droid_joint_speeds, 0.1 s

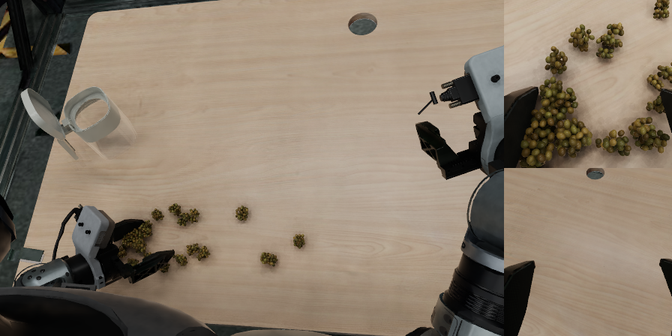R joints -22 -25 -32 -13 -18 53 75, 301 -266 219, 71 35 -61, 39 -92 -7, 82. L joints -7 37 -32 40 -38 -24 -33, 203 153 21, 61 -58 -53, -57 -79 21, 82. Camera 8 -195 718, 40 26 -88, 13 -96 -23

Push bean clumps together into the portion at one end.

[0.00, 0.00, 0.00, 0.00, 0.00, 0.00, 0.00, 0.00, 0.01, 0.01, -0.01, -0.03, 0.00, 0.01, 0.03, 0.00]
